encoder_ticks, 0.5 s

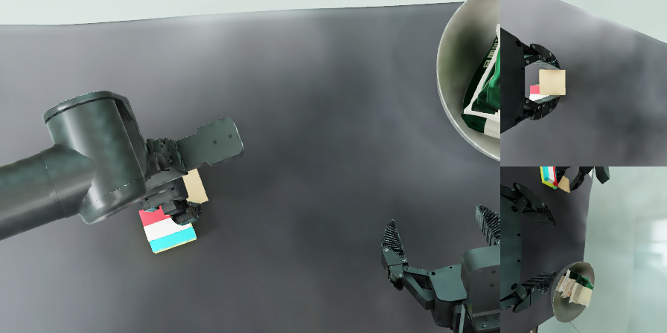R joints 59 -13 -4 -144 -9 25 -2, 268 -235 210, 81 9 -58, 13 -99 2, 105. L joints -53 37 -85 -105 46 68 -6, 342 94 79, 6 -19 -98, -96 -30 0, 66. Camera 153 6 1215, 18 -1 -98, -5 -100 0
2721,1898,2007,407,1943,2333,2028,105,1443,2473,1082,850,2567,2823,1979,66

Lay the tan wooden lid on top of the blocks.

2721,1898,2007,407,1943,2333,2028,105,1483,2528,1099,767,2565,2839,2002,56
